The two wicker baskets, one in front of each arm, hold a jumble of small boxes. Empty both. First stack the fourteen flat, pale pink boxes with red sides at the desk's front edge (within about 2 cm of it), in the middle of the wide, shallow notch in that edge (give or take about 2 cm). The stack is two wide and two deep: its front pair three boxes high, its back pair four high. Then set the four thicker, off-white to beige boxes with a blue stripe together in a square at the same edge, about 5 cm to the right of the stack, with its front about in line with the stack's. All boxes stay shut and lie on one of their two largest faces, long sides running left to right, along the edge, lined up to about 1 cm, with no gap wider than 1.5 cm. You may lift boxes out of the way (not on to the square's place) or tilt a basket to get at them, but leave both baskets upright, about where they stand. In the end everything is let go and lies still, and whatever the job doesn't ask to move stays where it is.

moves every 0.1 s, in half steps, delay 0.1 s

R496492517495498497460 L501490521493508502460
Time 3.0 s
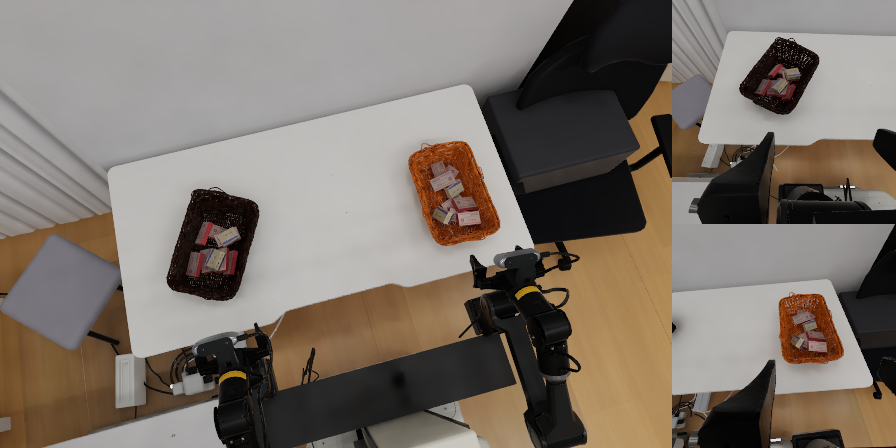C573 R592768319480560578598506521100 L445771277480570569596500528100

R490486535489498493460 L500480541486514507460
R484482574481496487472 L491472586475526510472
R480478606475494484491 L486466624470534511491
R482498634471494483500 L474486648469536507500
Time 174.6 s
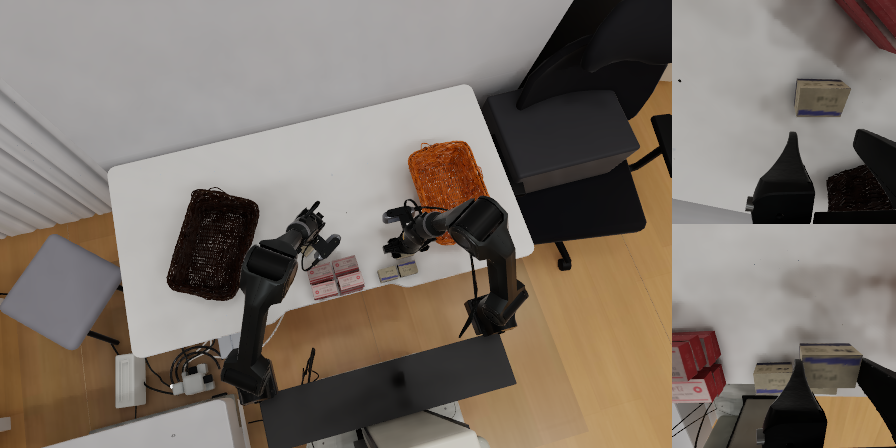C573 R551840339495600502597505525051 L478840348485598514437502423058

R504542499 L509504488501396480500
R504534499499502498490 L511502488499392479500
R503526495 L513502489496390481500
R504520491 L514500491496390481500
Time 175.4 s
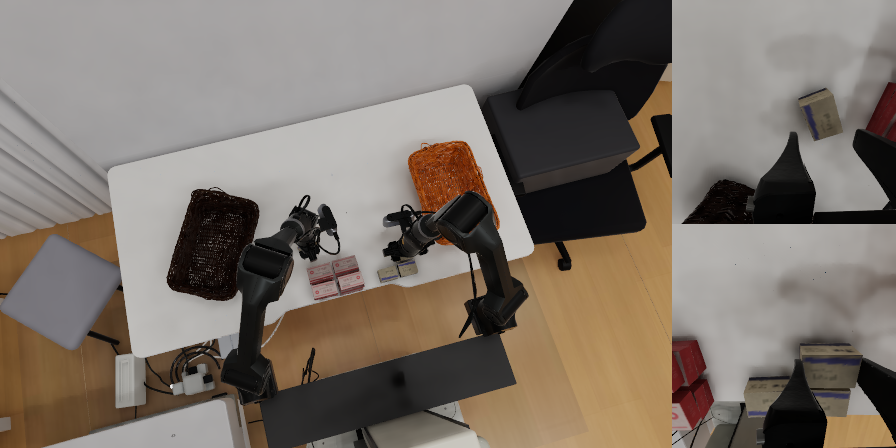C573 R552847339494600502597505523051 L481841345494600502544504410058

R504508493 L515530506497442489500
R503508495 L511536507499468494500
R501506494 L508532510501488496500
L508526510503494497500
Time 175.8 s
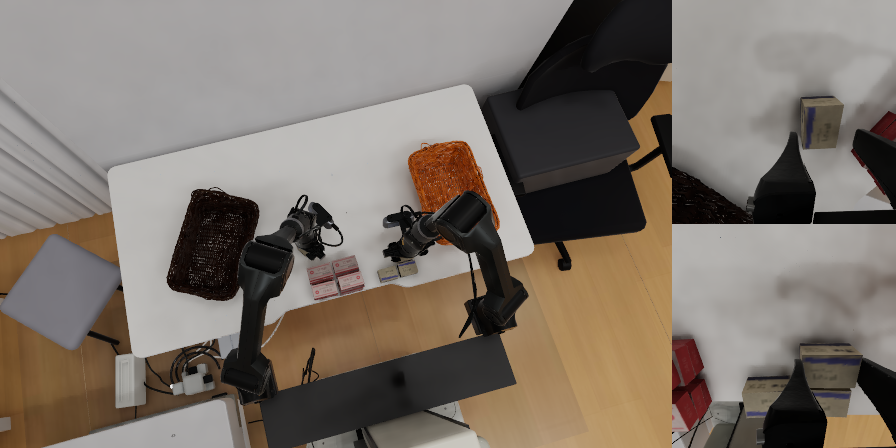C573 R552848338495600502597504524051 L481847344498600497568500427058

L507514512503494497500
L507504512503494497500
L507498512503494497500
L507498512503496497500
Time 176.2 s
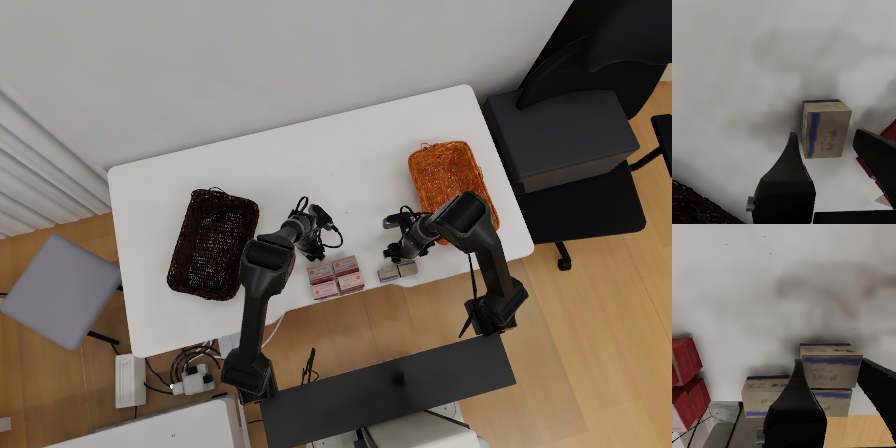C573 R552848338495600502597504524051 L481849344498600497569500428058

L507498512
L507498512
L506498508
L505498505
L501500502
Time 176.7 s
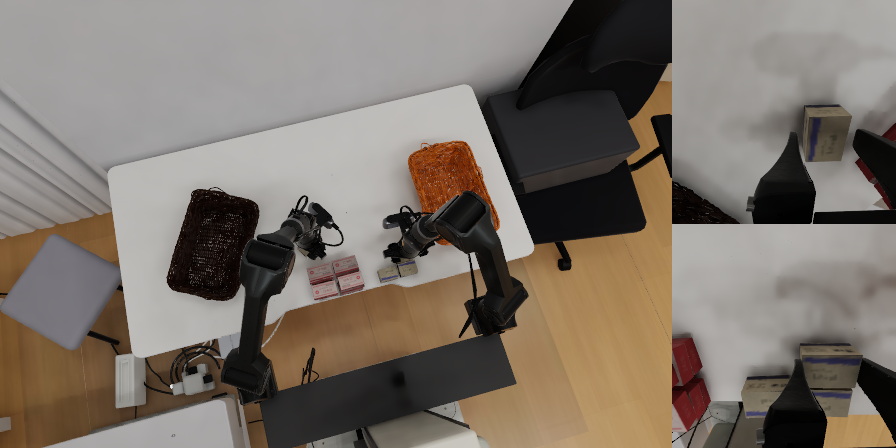C573 R552848338495600502597504524051 L482849345499600498570500429058

hold
hold
hold
R500500500500500500514 L500500500500500502460
R500500500500500500513 L500500500500500502460
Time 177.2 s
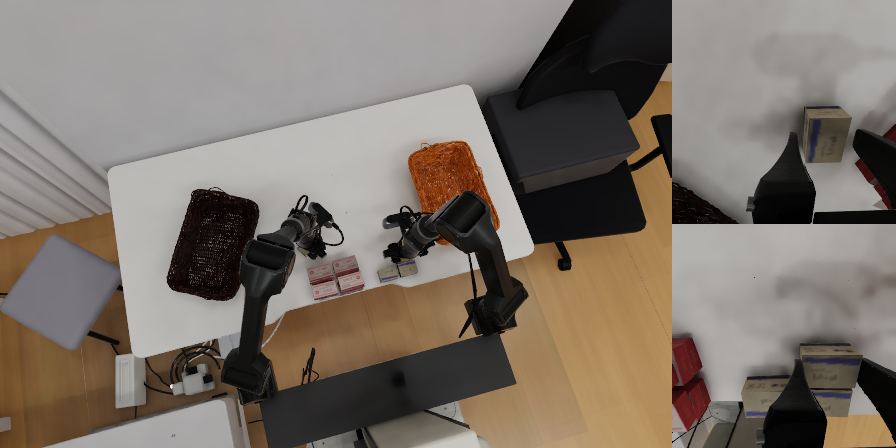C573 R552848338495600502597504524051 L482849345499600499570500429058

R500500500500500500510 L500500498500500500460
L500500498500500500465
L500500498500502502465
L499500498500502502465
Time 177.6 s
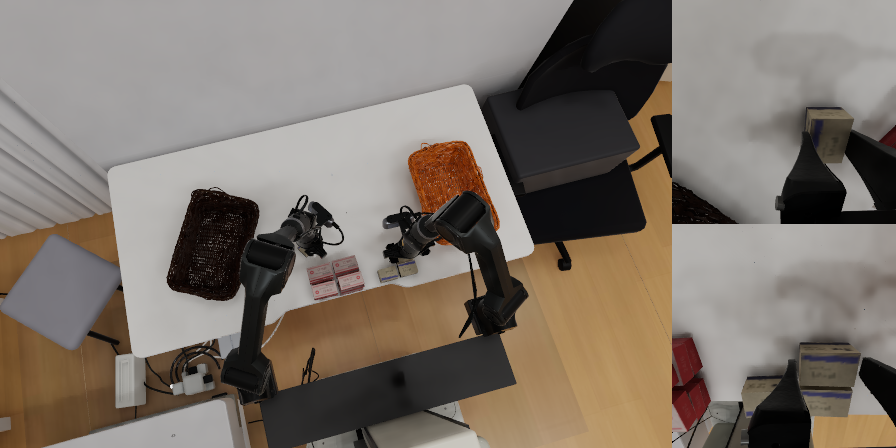C573 R552848338495600502597504524063 L482849346499600499571500430035

R502492499 L499488496
R505484497499500498500 L499476494498502501490
R505466497 L508448494498504501490
R505452497499502498500 L514422495498508501490
R520414503497512497500 L526396494498514501490
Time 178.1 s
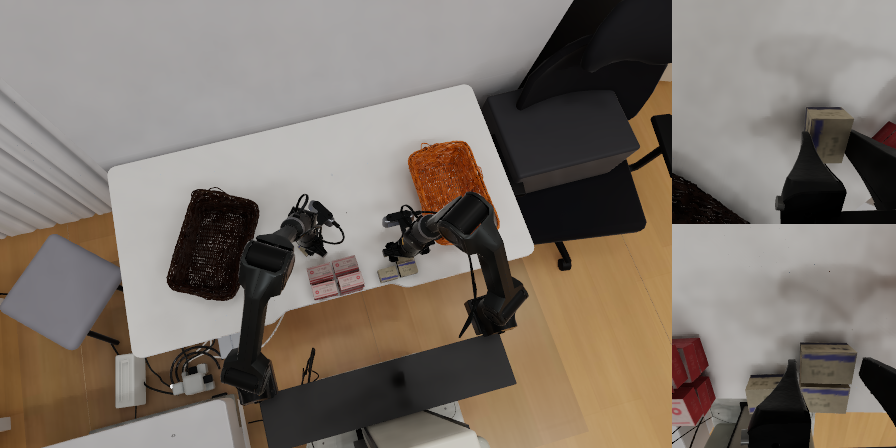C573 R552845339495600503597505524063 L483845345499600498570500429035

R533382510497522497500 L536382496500520502490
R567376529499538496500 L561388494501528502490
R595388542499550496500 L581402489501532504490
R624418549499560496508 L601436483501536504490
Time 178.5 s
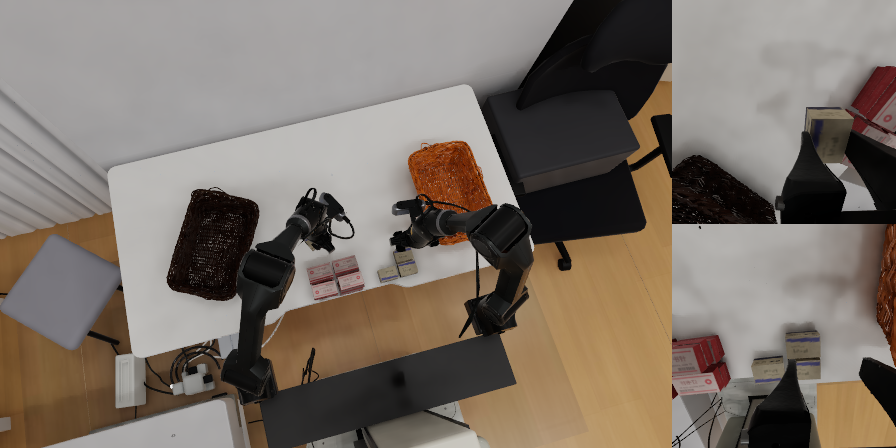C573 R555830341495600504599504516063 L489830345498600498565500424035

R640440551497562495508 L611460482499536504490
R641456538499560498505 L618490481501534504490
R632462526499554498500 L620516480501534506490
R598472513499540498500 L617542477501532506490
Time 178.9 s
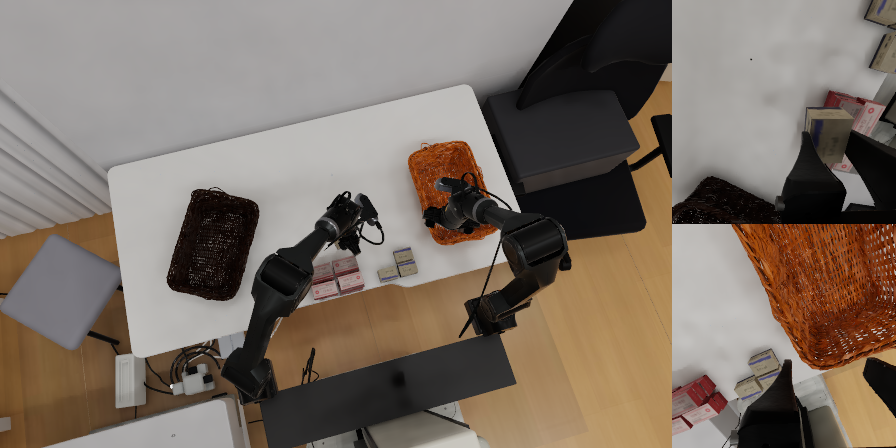C573 R577818350499600506598502481070 L508822343497600500548501412035

R571478503498530500500 L612554478501528506490
R539486499498516500500 L598558479501522506490
R519490498498508501500 L588556478501518504490
R505494495 L564544481501514504490
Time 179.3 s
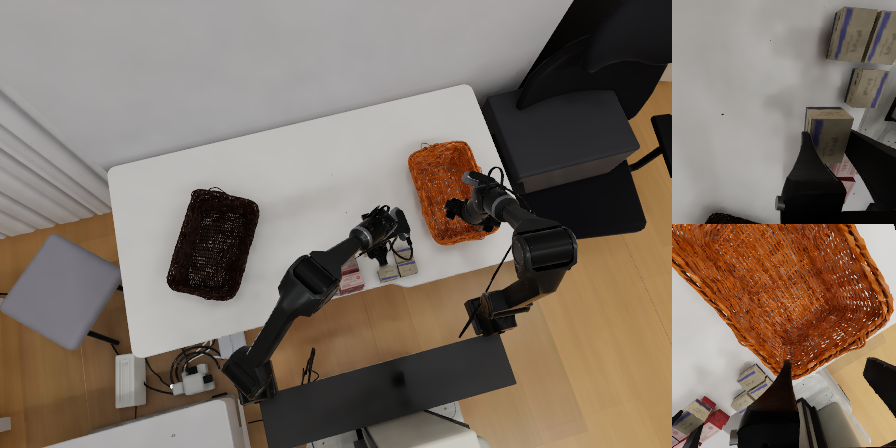C573 R590815352501600506593501462071 L529832339494600501530503405035

R503494497 L547532485500510502490
R502494499 L522514493
R502494499 L508502500
R500494498
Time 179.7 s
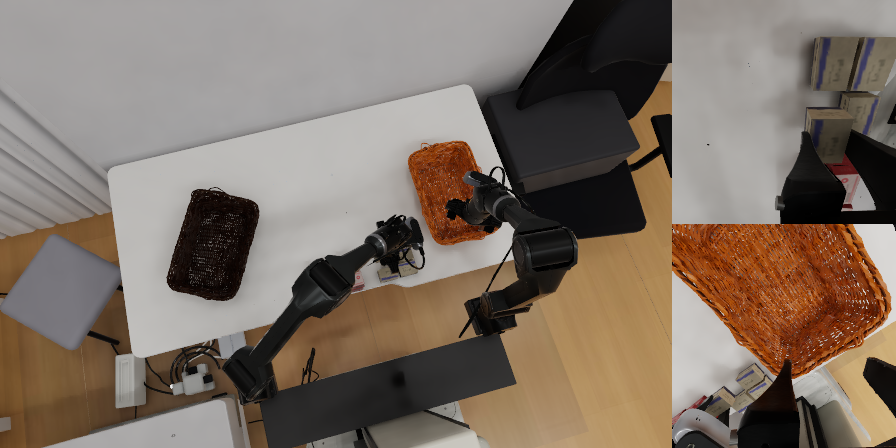C573 R591815352501600505592501462071 L537838336493600501525503403035

R500496502 L500496502
R500496502
R499498504
hold
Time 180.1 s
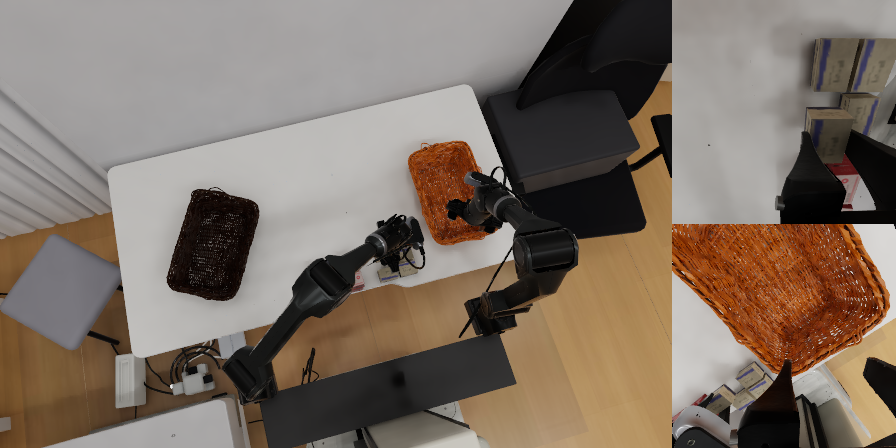C573 R591814351500600505592501461071 L537838336493600501525503403035

R499498504
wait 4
L500516500500498498490
L500534502501494496490
L500544502501496496490
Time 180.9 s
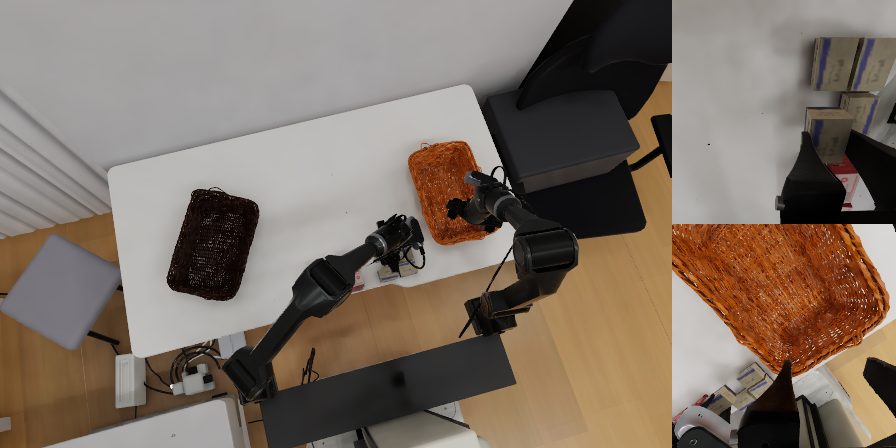C573 R591814352500600505592502461071 L537839336493600501525503403035

L496550499
L496544499
L496538499
L502526492
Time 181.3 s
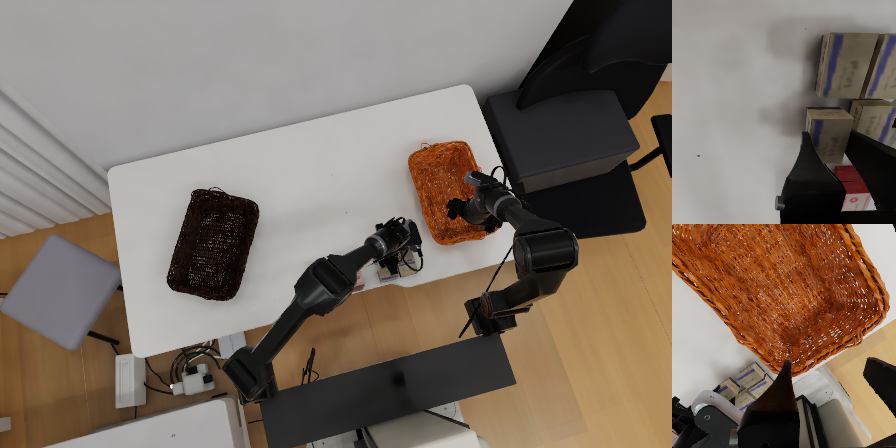C573 R591814352500600505592502461071 L537845336494600501525503403035

L509518488
L509512488
L507510489
L504508493
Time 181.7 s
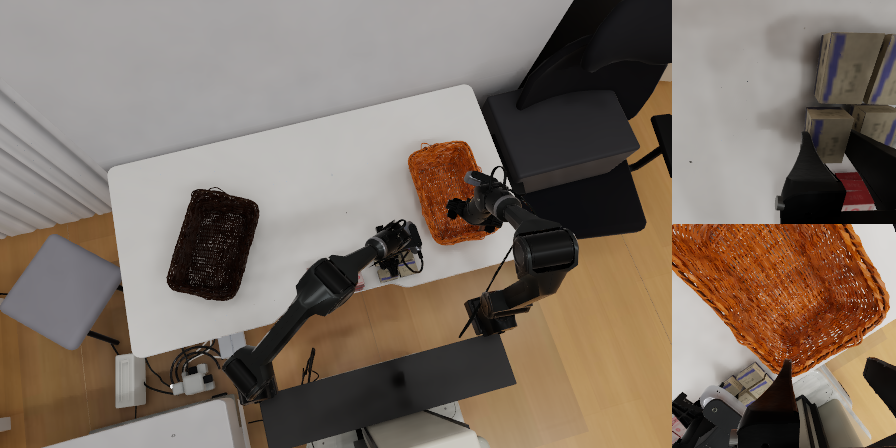C573 R591814352500600505592502461071 L537847335494600501526503404035

L501506494
L501506496
L501506494
L501506494
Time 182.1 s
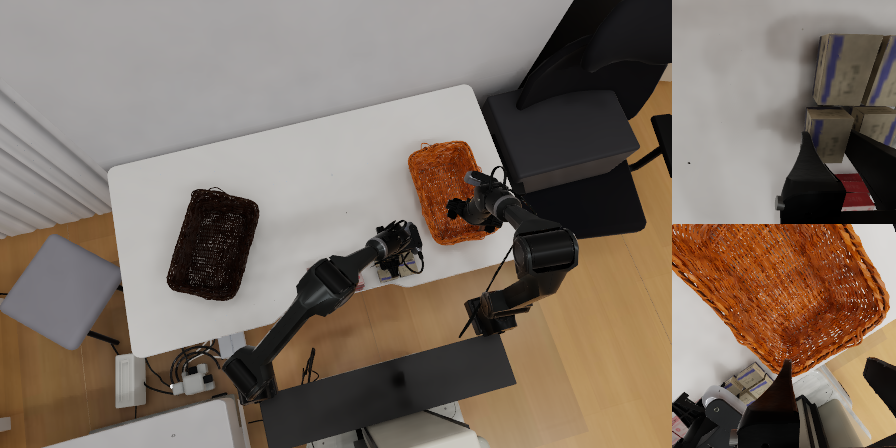C573 R591814352500600505592502461071 L537848335494600501526503404035

L501504496
hold
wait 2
L500500500500502500514
L500500500500502500506
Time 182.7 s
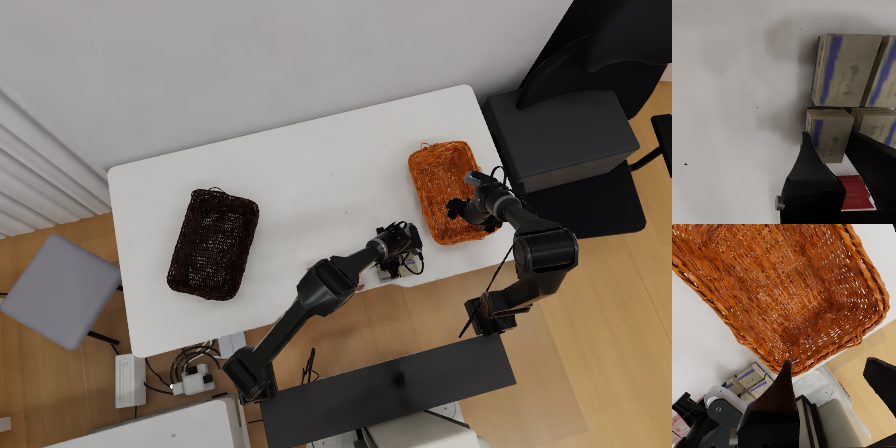C573 R591814352500600505592502461071 L538848335494600501527503404035

hold
hold
hold
hold
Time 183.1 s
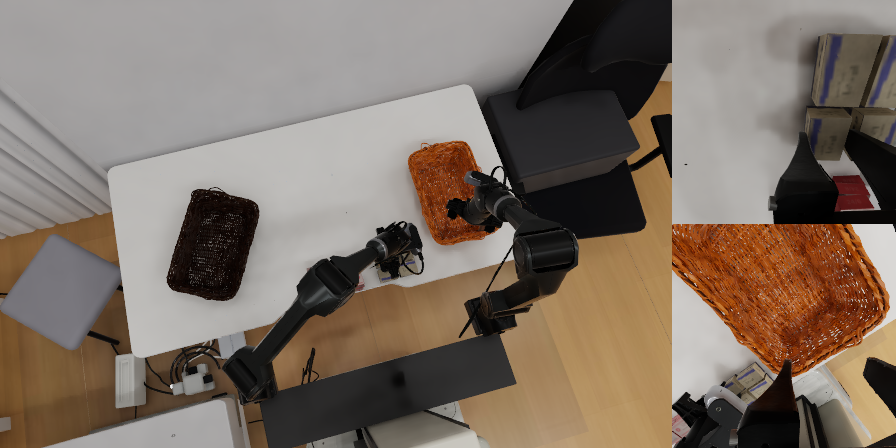C573 R591814352500600505592502461071 L538848335494600501526503404041

hold
L499492498
L497484497500498502500
L495466497
L497448497498498500500
L457426500498484500500
L414412500498474501500
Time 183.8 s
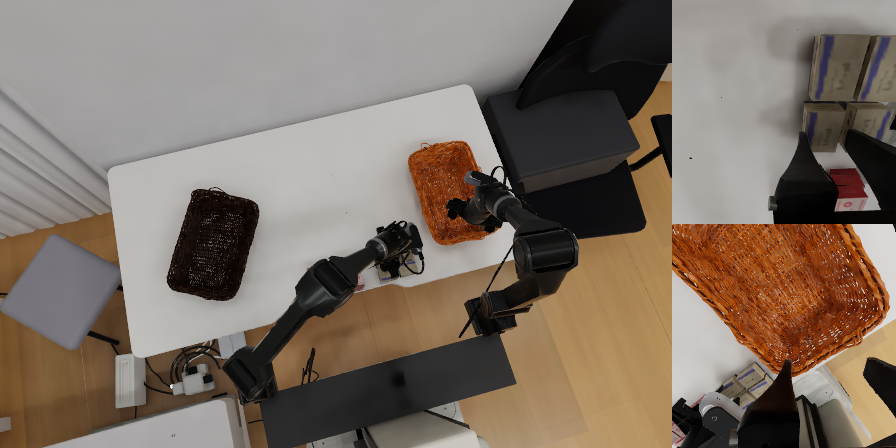C573 R591814352500600505592502461071 L537844334494600501526503404041

L372420508495464503500
L353434522495458503500
L343446526493458502507
L342454521493458502507
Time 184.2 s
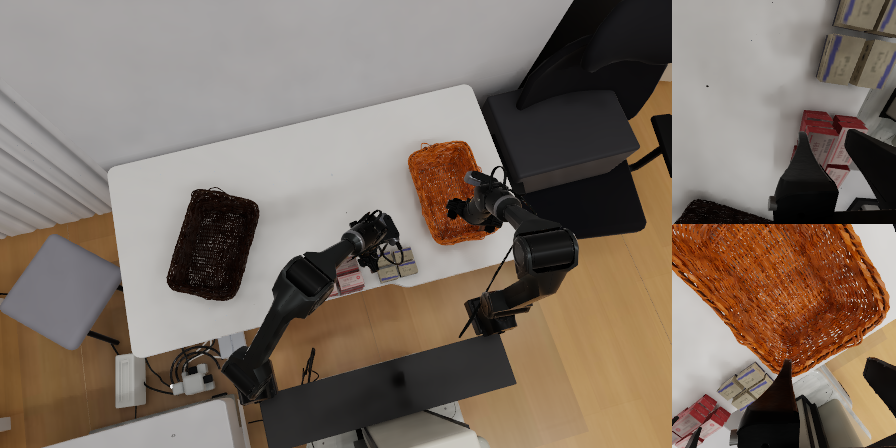C573 R591814352500600505592502461071 L516832335491600497542501409042

L343456509494458501500
L347458496494458501500
L347460479496458501500
L349462469496458501500
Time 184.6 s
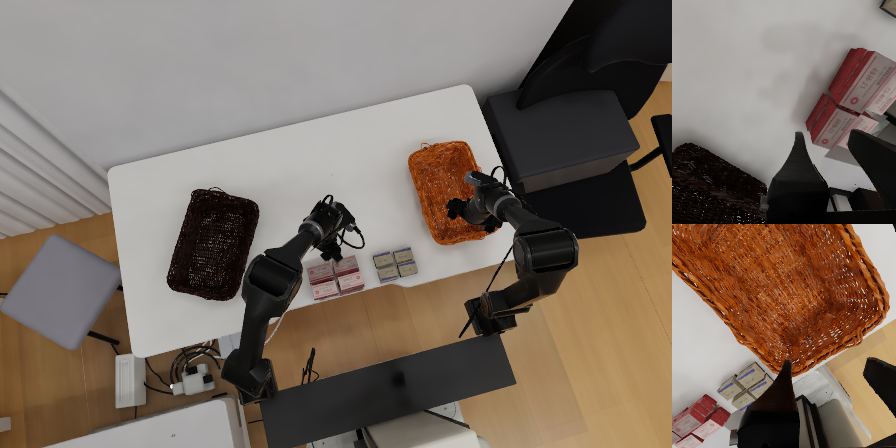C573 R591814352500600505592502461071 L490825336490599491563499422047

L353464452494456501500
L358466441494454499500
L375470430494456499500
L389474424496458499500
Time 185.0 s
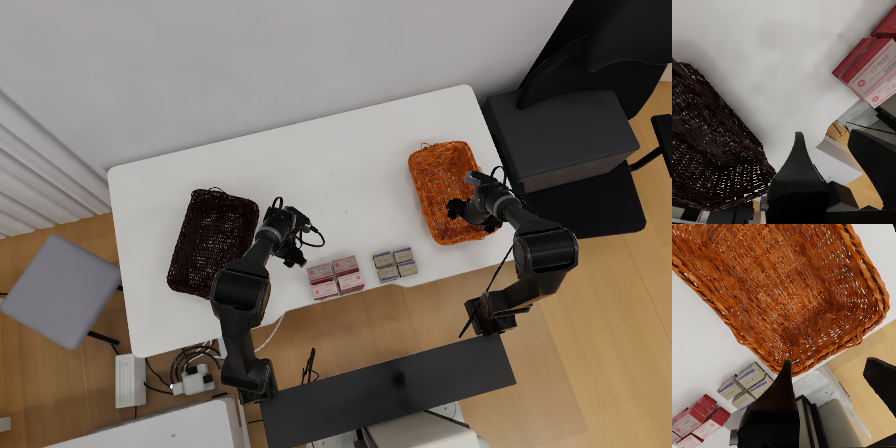C573 R591814352500600505592502461071 L464819328492599485580498440047

L419480435498468500500
L442484449498474500500
L472490473500486498500
L488494489500492498500
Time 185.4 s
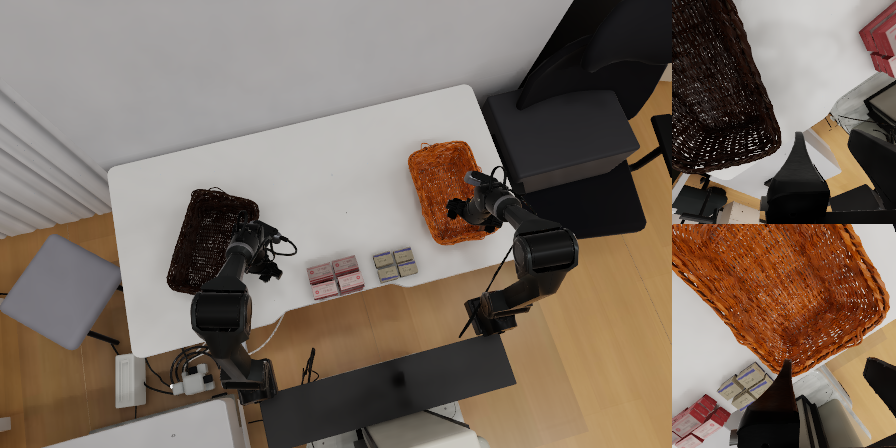C573 R591814352500600505592502461071 L451816317494598482589497454047

L499496498
L500496500
L500496500
L500496500
hold
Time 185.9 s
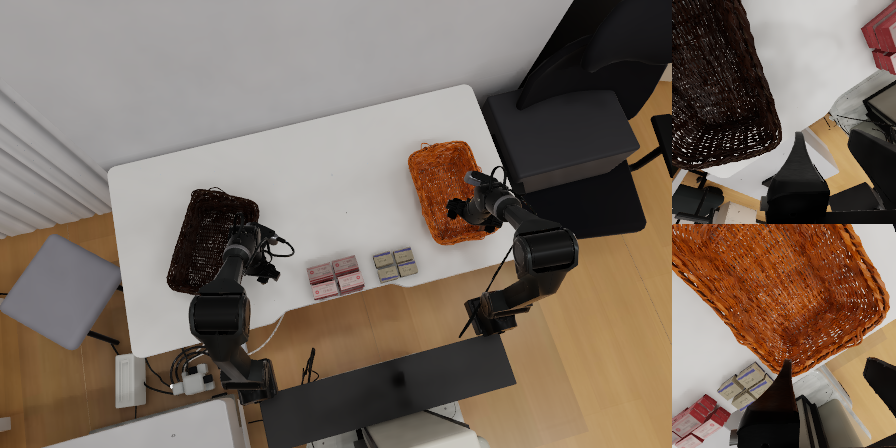C573 R591814352500600505592502461071 L450816316495598482590497456047

hold
hold
hold
hold
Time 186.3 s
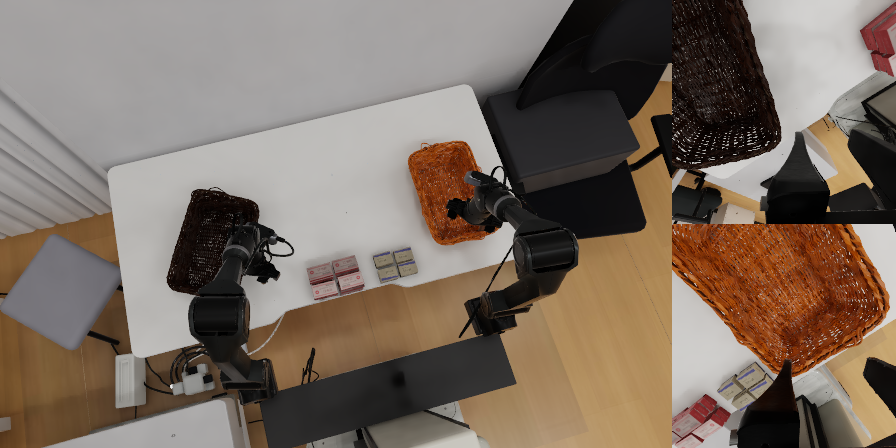C573 R591814352500600505592502461071 L450815317495598482590496456047

hold
hold
hold
hold
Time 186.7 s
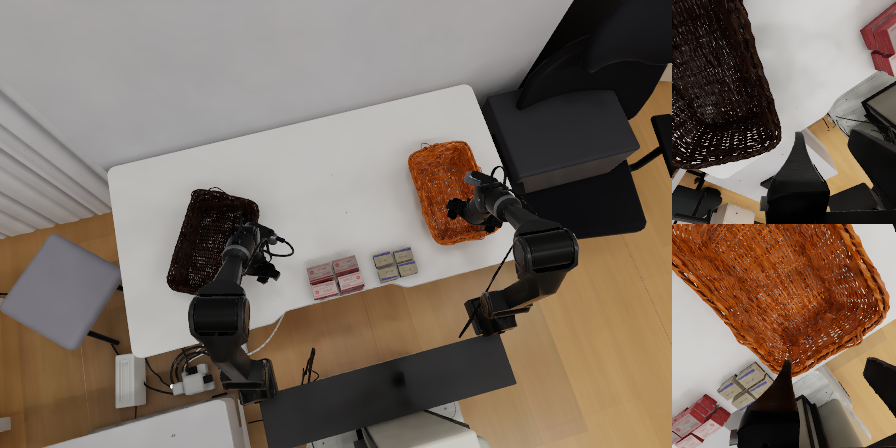C573 R591814352500600505592502461071 L450815317495598482590496456047

hold
hold
hold
hold
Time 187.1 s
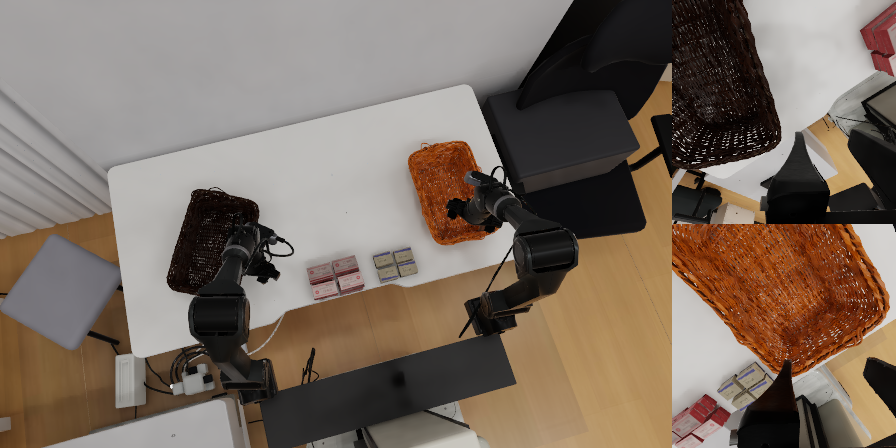C573 R591814352500600505592502461071 L450815317495598482590496456047

hold
hold
hold
hold
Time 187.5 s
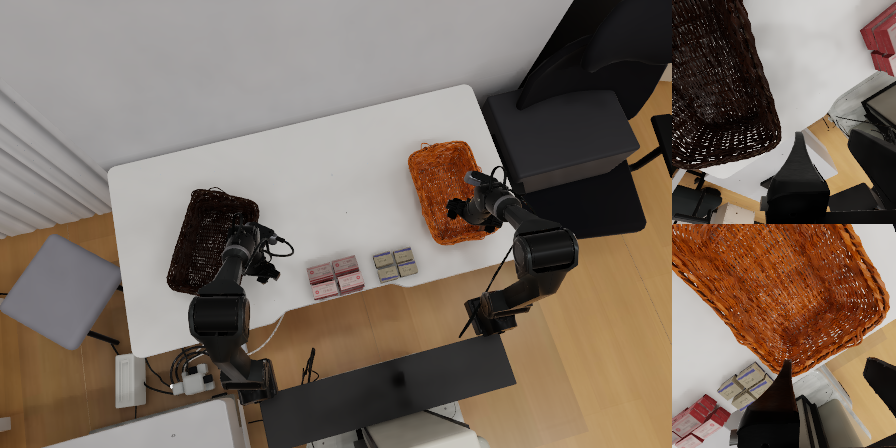C573 R591814352500600505592502461071 L450815317495598482590496456047

done
